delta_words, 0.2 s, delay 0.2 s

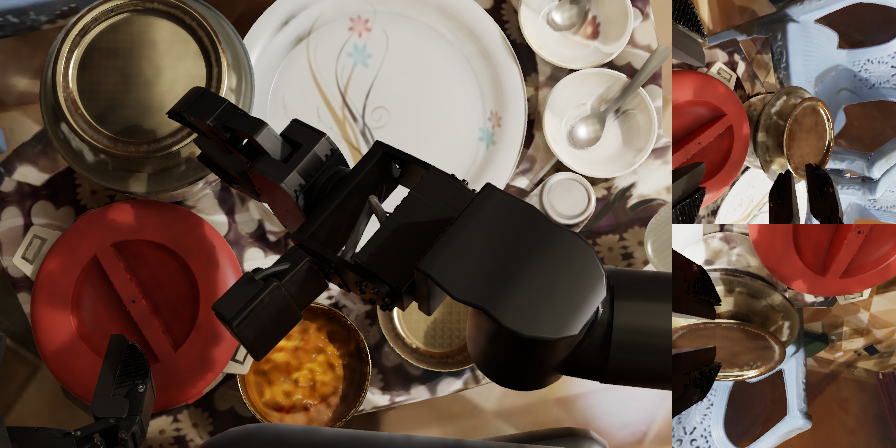R -117 784 255, -70 53 48, -35 -84 41, 24. L -214 765 88, 1 56 83, 100 -1 0, 82. Camera 951, 0 98 22, 100 0 0

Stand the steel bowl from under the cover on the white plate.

R right 25 up 21 near 15 tipaway 0 open 1
